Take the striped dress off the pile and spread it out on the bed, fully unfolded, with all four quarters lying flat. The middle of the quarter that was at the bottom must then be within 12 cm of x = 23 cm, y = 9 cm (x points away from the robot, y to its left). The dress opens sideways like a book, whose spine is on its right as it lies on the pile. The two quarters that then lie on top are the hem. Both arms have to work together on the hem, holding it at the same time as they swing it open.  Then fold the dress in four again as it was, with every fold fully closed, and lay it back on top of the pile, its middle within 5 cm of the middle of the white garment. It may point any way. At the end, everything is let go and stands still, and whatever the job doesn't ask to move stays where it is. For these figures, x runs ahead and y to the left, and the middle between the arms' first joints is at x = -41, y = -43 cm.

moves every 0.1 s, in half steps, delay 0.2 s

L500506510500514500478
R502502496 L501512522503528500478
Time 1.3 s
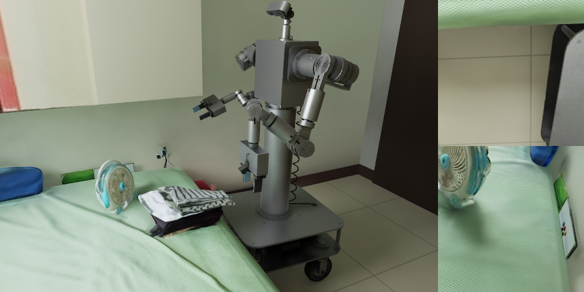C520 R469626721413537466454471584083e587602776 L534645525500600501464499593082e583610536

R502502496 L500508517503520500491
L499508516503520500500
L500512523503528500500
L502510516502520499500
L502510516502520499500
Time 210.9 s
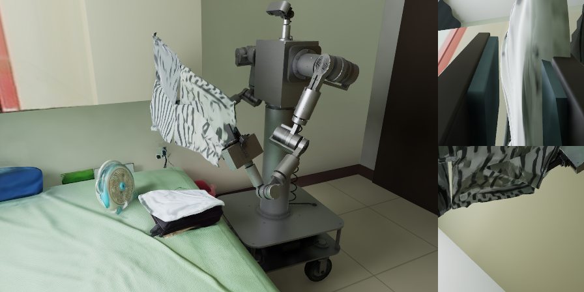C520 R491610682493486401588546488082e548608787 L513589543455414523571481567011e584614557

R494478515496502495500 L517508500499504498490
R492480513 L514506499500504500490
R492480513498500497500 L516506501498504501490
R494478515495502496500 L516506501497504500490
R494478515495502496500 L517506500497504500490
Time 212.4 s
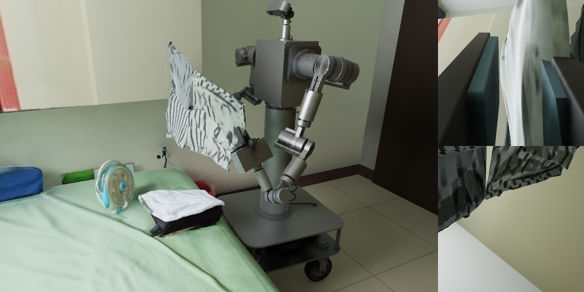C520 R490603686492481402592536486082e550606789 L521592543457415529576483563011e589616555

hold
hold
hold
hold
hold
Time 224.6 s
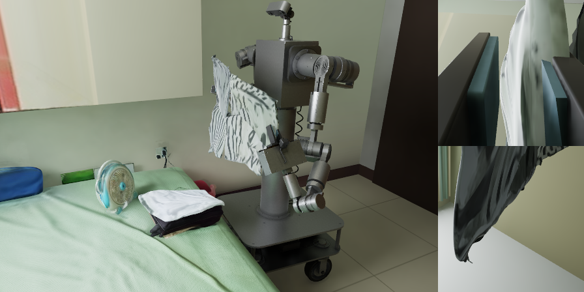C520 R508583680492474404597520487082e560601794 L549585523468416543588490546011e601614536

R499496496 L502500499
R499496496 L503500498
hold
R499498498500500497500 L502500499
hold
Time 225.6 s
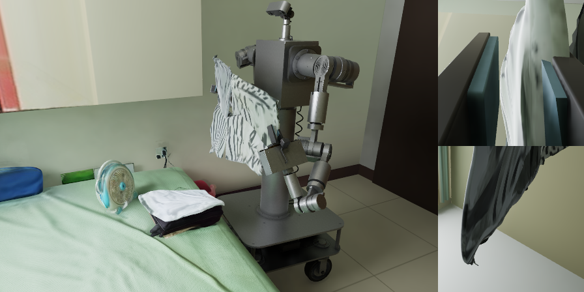C520 R508582679492474404598518487082e559602793 L550584523468416543589490545011e601614536

R503494498499500498500 L493496508500504500490
R504490495498498497500 L485492516501508502490
R502492496 L486494515502506503490
R502492496498498497500 L488492514502506503490
R503490498495498494500 L483490518504508502490
R503492498 L486494515503506500490
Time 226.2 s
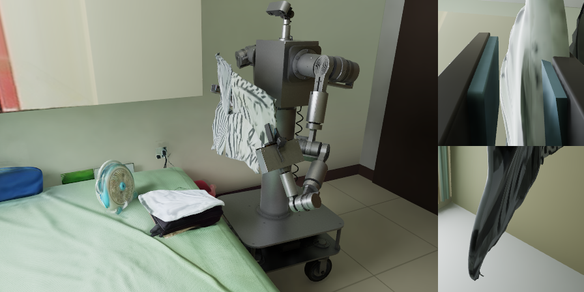C520 R508580678493473404598516488082e559602793 L547583525470415543590490542011e599614537

R501502494 L495504516
R497508492502500499500 L497512522
R494508492504500499500 L497516522
R496504495 L498510514
R499504496 L496508515
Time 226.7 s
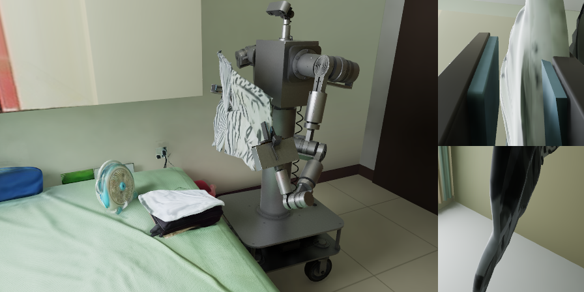C520 R508580677492472404598514488082e559603792 L545584530473414543592490539011e597615540

R497506492503500500500 L497514520
R495506494 L497514520
R496504495502500499500 L498510517
R499510496504500499500 L497512512501494502490
R501516494506500501500 L494514509501488502490
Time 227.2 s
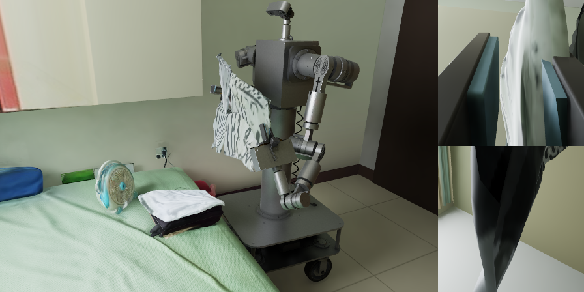C520 R507581676492475404598514488082e557604792 L544587535473414544592491539011e597615543

R501514494e506506491 L494510505500490500490
R502512496503500500500e506506491 L496510505500492500490
R500512497504500502500 L496512505498490501490
R500512497 L496510505498490501490
R500508497 L496508505500492503490
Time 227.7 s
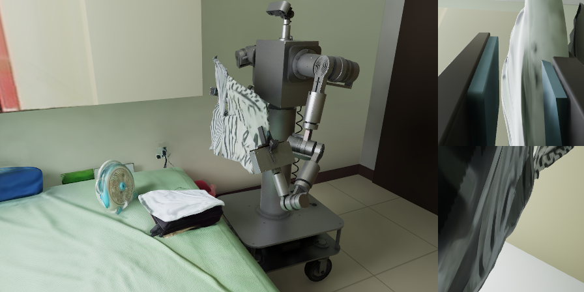C520 R507585674492478403598515489082e557604791 L543590537470414541589490544011e597616545

R498508497503500500500 L497506502500492503490
R498508497 L497506502500492500490
R499506498501502502500 L498506504500492500490
R496508498 L498506504498494501490
R496506498 L498504504
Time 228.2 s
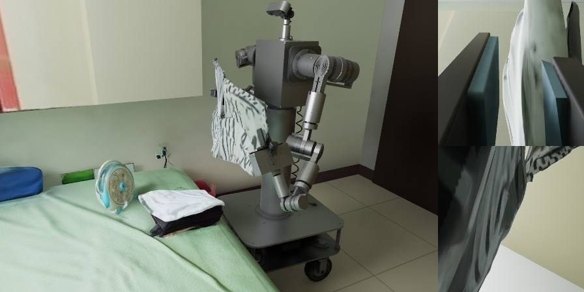C520 R507587674492480402598516489082e556604791 L542592538468414539587490549011e596616546

R497504500 L498504501500496500490
R499504498 L498504501
R499504498501502502500 L498502501498494501490
R497504500 L498502501
R497504500 L500504503
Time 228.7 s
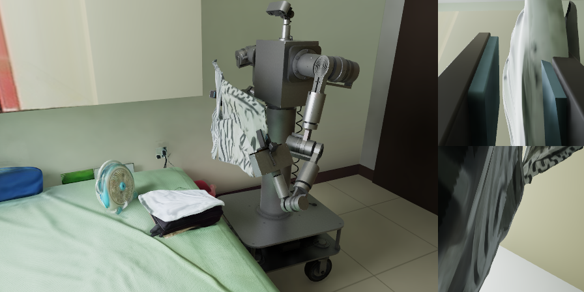C520 R506589673491481402598516488082e557605790 L542593539467414539585490551011e596616547

R499504498 L500504503500496500490
R499504498 L498502501
R499504498501500502500 L497502502
R497504500 L500504503500496500490
R497504500 L500504503
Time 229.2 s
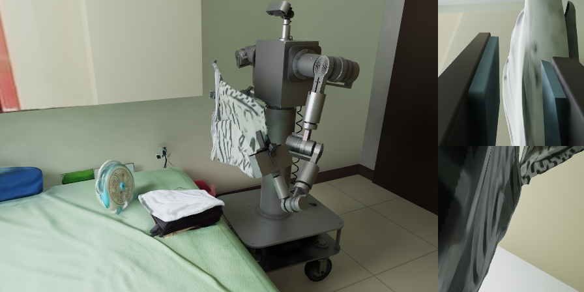C520 R506590673491481402598517488082e557605790 L542594539466414538584490554011e597617548

R499504498501502502500 L497504502
R497504500 L498502501500496500490
L498502501
hold
hold
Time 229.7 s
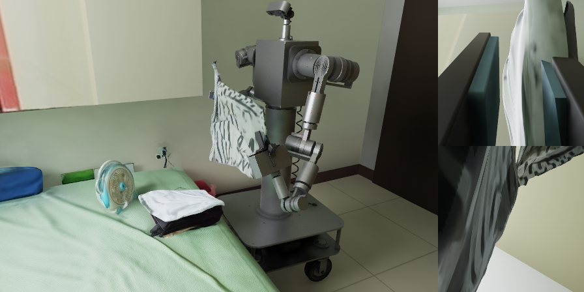C520 R505591673491482402597518487082e557605789 L541595540464414537582490556011e596617548

hold
hold
hold
hold
hold
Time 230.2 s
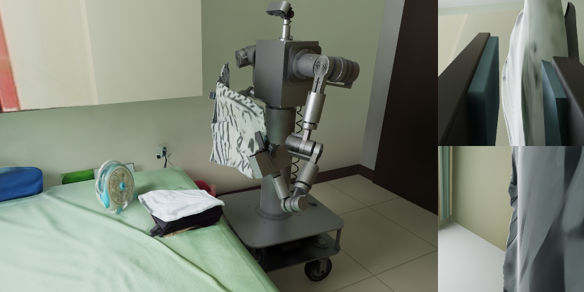C520 R505591673491482402597518487082e557605789 L541595540464414537581491557011e597617548

hold
R500512503503502498500 L496500508498498501490
R499524506506506495500 L492502516496496501490
R499528508508506497500 L489504518
R499520506506504498500 L492502513497496500490
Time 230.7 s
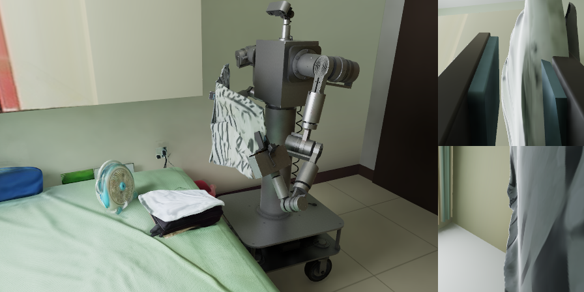C520 R505593673489483402597517486082e558605789 L540596541464414537581491558011e596617549

R499520506505504496500 L491502512
R500524507505506496500 L489504516497496500490
R500526507508506497500 L490502517496496501490
R499520506505504496500 L492502513
R499520506505504496500 L490502513497496500490
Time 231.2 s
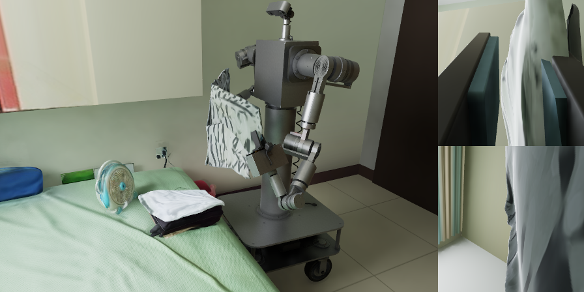C520 R505599675484490402597515482082e562603791 L538596545463416538579493561011e595617552

R498524507508506497500 L489502516497494500490
R499526508508506497500 L490504517497494500490
R500520507503504498500 L492502513
R500514503502504499500 L487498512497498500490
R497512502503506498500 L479496516494500499490
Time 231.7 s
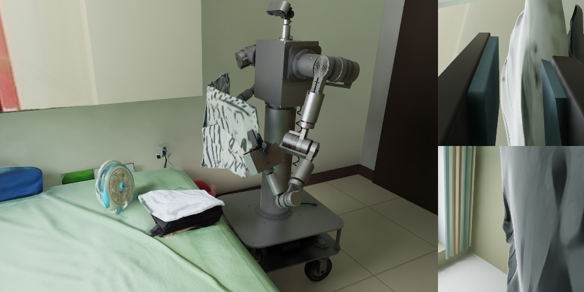C520 R504606677479496402597514478082e565602791 L535597549461417539577494564011e595618555

R497512502503506498500 L479494516
R498512501502504499500 L479494516497498500490
R498506501 L487496510
R498508501500504497500 L489496508497498500490
R497512502502504496500 L480496513494500499490
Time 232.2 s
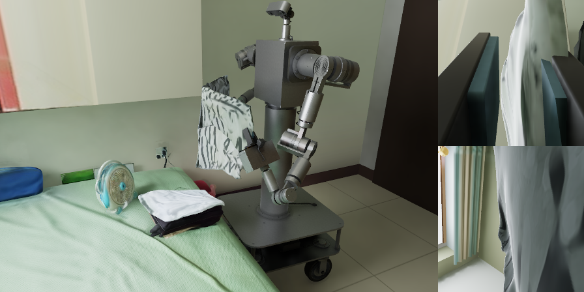C520 R504609677474498403596513474082e569602790 L530596553460418541576496565011e593617558

R498512504503504498500 L479494516
R498512504502506499500 L479494516496498501490
R498508501 L487496510
R498508501502502499500 L488496507
R497510502503504498500 L480496513497500500490
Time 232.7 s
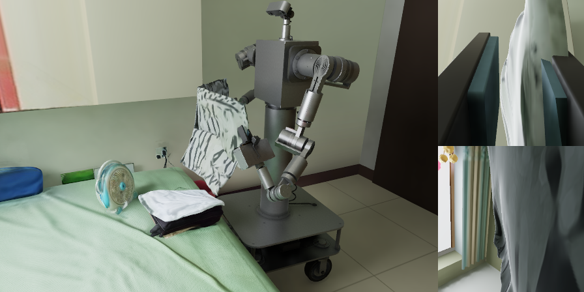C520 R503612678470500405595511470082e572602789 L525595556459420544575498566011e591617559

R497512502 L478494517494498499490
R498514501502504499500 L479494516
R498508501 L489496508
R499502498499504498500 L488492507497500500490e505502496
R496502495 L480490510494500499490e504502495
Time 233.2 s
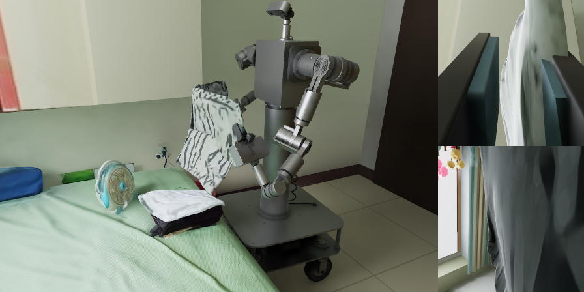C520 R502614679467502406594510468082e574602788 L520594559458422546575499566011e588616561

R497500492499504498500e501502494 L480490513
R497500492498504497500 L480488510497500500490
R500502493498504497500 L478486511494500499490
R498502494 L478486511
R498500497 L483490508
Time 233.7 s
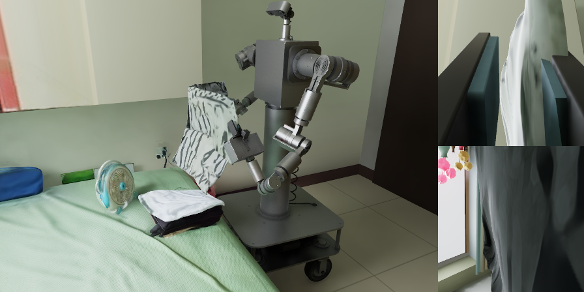C520 R501615677464502407593508464082e575602786 L515591562458424549575501566011e587616561

R498500497499504498500 L483490508497500500490
R498502494498506497500 L480488510494498499490e502502493
R497502492 L478488511e502502493
R497502492499504498500 L481490514494502499490
R498502494 L480488510
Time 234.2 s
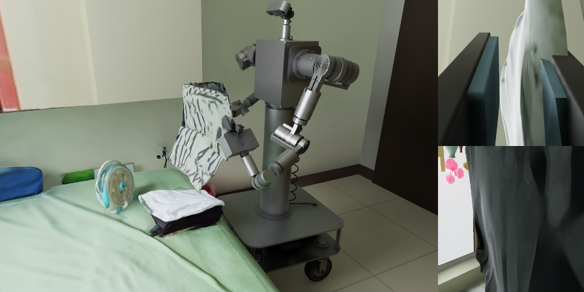C520 R501615676461501408592506461082e577603783 L509588564457426551574503567011e585615561

R498500494497504500500 L480486510496498501490
R496500495 L483490508
R497496490496502498500 L486490505497500500490
R500492483496502498500 L484486505496498498490e503502488
R498490481496504498500 L485486504496498501490e505502486
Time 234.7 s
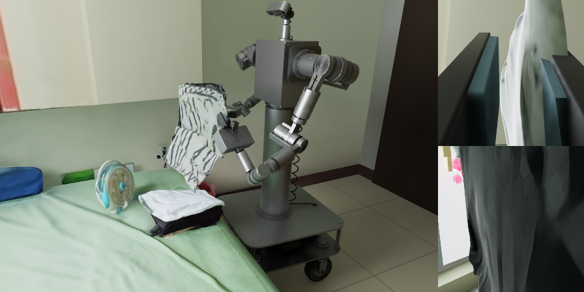C520 R500616674458500409590504458082e579604779 L504585567456428554575505567011e583615561

R497492482494504499500 L489492506
R498492484 L487490502497498500490
R498492487497502500500 L488490501
R500494490 L494494502496498501490
R498496491497500500500 L494494502e506502485
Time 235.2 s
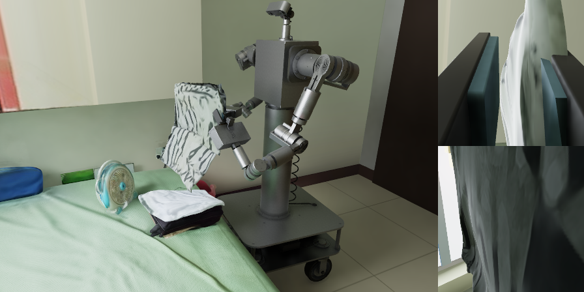C520 R500614670455498411589502455082e581606775 L500582568455430556574506567011e583615559

R498494491497500500500 L491492502e507502482
R498494491497502500500 L494496502
R498496491 L494496502497498500490
R500496493497500500500 L494494502
R500496493 L496496501
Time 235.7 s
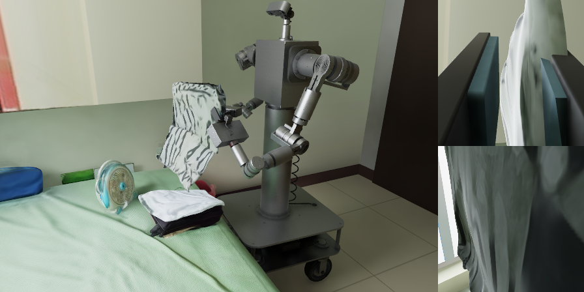C520 R499613668454495411589500454082e581607772 L498580568455431557573507568011e583615557

R500498493499502498500 L496496501
R501498494 L496496501498500501490e505500484
R499496496 L496496501e507502482
R499498496498500501500 L497498502497500500490
R499498496 L497498502
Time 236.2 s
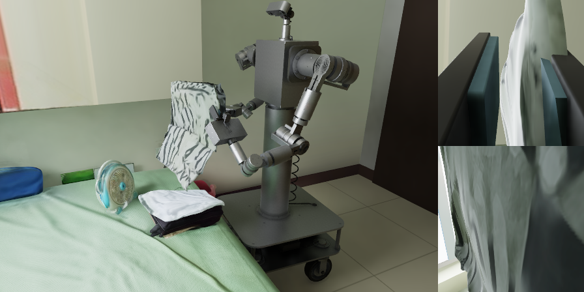C520 R499612666453495412588499453082e582608770 L497579569455432557573508568011e583614556

R499498496 L497498502
R499496496497502500500 L497498500498498501490
R499498496 L497496500
R499498496 L496496501e506502488
R499498496 L497498502e506502485
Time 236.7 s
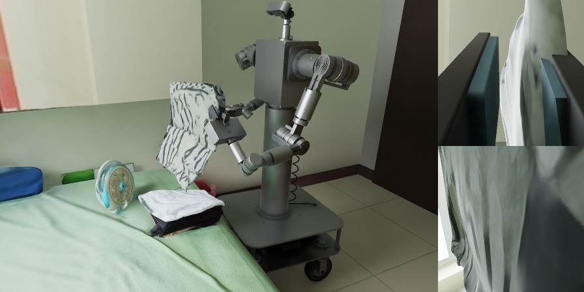C520 R499611664453493412588498453082e582608768 L496579569454432558573509568011e583614554

R499498496 L498500501497500500490
R500498497 L497498500
R500498497497500500500 L497496502
hold
hold
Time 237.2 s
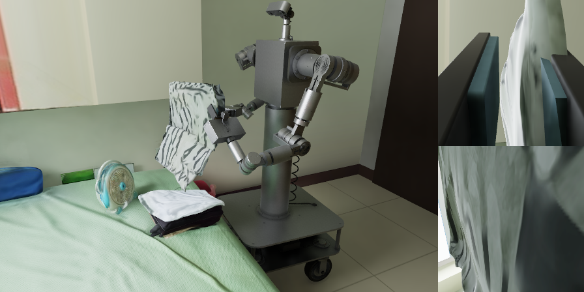C520 R499611664453493412588498453082e582609767 L495578569454433558573509568011e584614553

hold
hold
R504500509
R510502520
R514504525
R513502520
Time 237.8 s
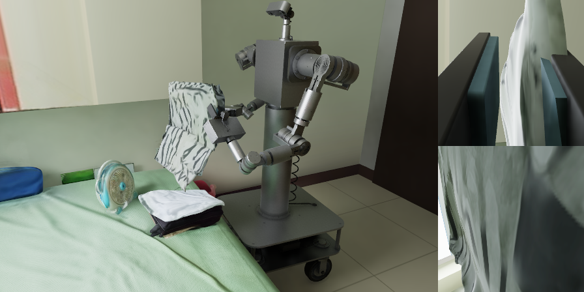C520 R499611665453492412588497453082e583608767 L495578569454433558573510568011e584614553

R512502519
R512504523
R514504525 Le506502488
R514504525 Le508502487
R511502522
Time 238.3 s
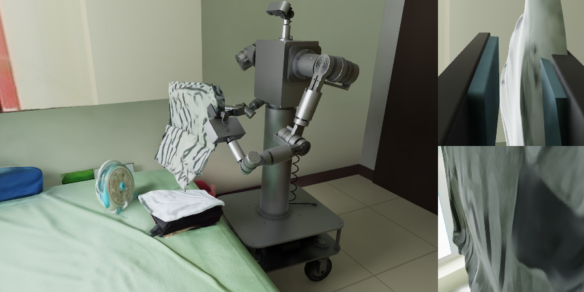C520 R503611671453492412588497453082e588604771 L495577569454433558572510568011e584614552

R510502520
R512504523
R514504525
R512504523
R512504519
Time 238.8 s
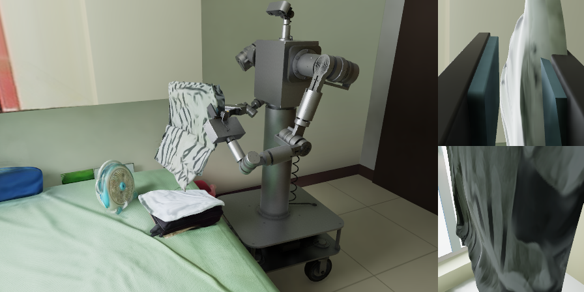C520 R506612677453492412588497453082e592600774 L495577569454433558573510568011e584614551

R511502522
R512502523
R511504522
R507502512 L507498490500498507490
L516496481501496514490
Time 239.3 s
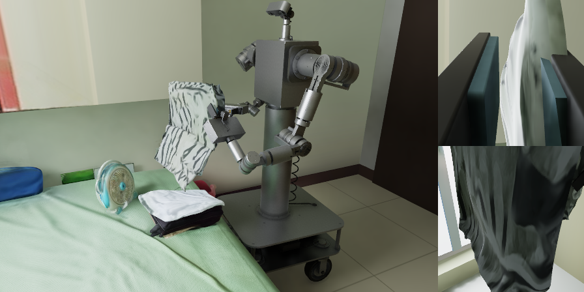C520 R509612683453491412588497453082e595596777 L495577570454433558573510568011e584614551

L516496478502496516490
L513496480504498515490
L514492482506500515490
L517488482508502514490
L517486482508504514490
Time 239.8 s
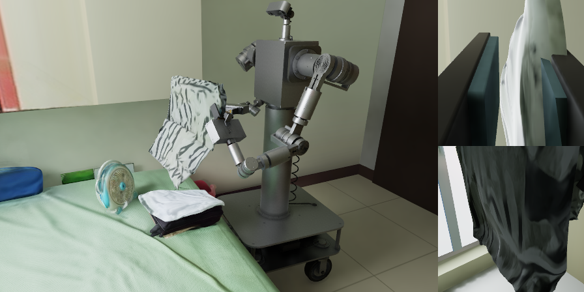C520 R510612684453492412588497453082e595595777 L499576565463426556569518570011e580612549

L513490488506502511490
L510486493510508507490
L514480495516516508490
L512480496513512508490
L509482498515514504490
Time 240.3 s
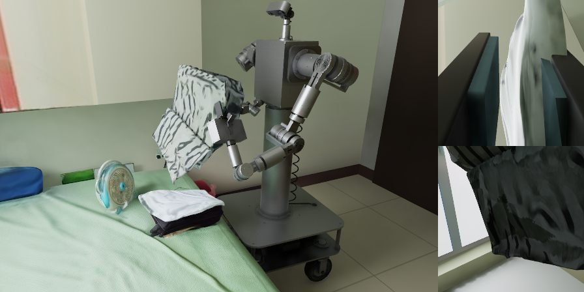C520 R510612684453492412588497453082e595595777 L503572561474418551572519567011e575609547

L509480498520522500490
L508482497520524497490
L505486496520524497490
L501492492521524494490
L496496488520524493490
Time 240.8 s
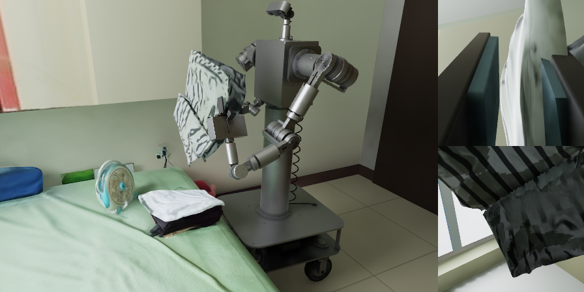C520 R510612684453492412588497453082e595595777 L506567560484409539583509555011e571607549

L496504485517524492490
L493510480517524490490
L491512482513522488490
L491512484510520490490
L492512486508516491490
